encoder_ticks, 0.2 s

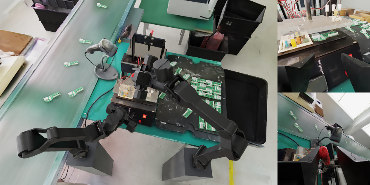R joints 51 86 87 -24 -4 -44, 288 57 351, 53 76 -38, 75 -21 63, 30. L joints -60 65 13 28 -24 -10, 216 74 106, 77 -52 -37, -57 -82 0, 51. Camera -142 12 942, 50 2 -87, 8 -100 2
2625,3026,3042,1776,2004,1544,30,1360,2788,2196,2369,1774,1937,51

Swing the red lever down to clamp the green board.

2636,3010,2993,1812,2019,1476,31,1360,2788,2196,2369,1774,1937,51
